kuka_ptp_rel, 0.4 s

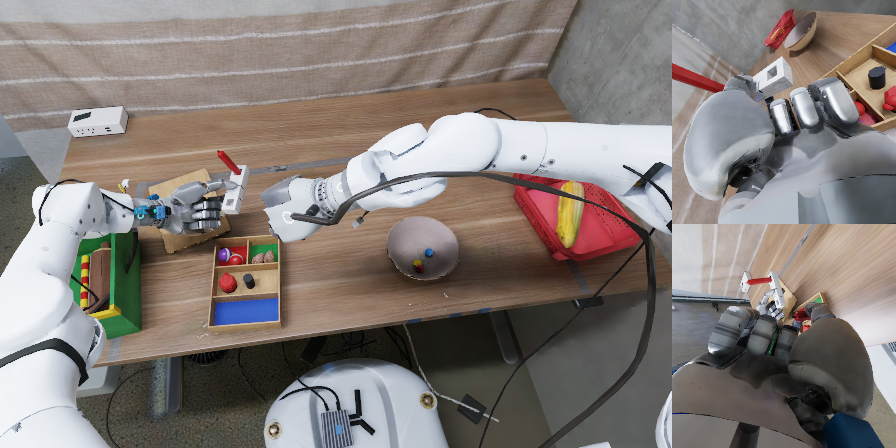R joints 26 -43 -83 -121 -52 32 32, 475 82 257, 71 -4 -70, 0 -100 5, 10, tips -44 -153 229, -44 -170 231, -20 -142 134, 1 -143 131, 21 -149 124. L joints -11 42 82 -38 -78 47 -54, 625 197 166, -7 -98 21, 4 -21 -98, 19, tips -63 151 217, -63 179 218, -32 149 122, -11 150 120, 9 156 113. Camera 68 86 850, 53 -10 -84, -18 -98 0

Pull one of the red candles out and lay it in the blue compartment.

R: PTP_REL {A1 -9.78, A2 -0.93, A3 0.38, A4 -4.33, A5 -2.16, A6 -16.84, A7 2.82}
R: GRIP(0.0)
L: GRIP(0.0)
